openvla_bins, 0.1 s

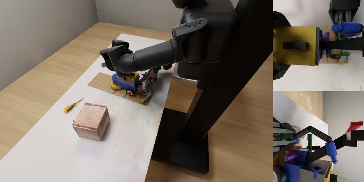R 91 -36 1101, -38 83 -41, -92 -30 25, 19. L -72 -112 1068, -1 68 73, -45 65 -61, 80. Camera 851, 0 -68 -73

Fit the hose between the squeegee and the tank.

128 128 129 128 128 128 0 128 128 128 128 128 128 94
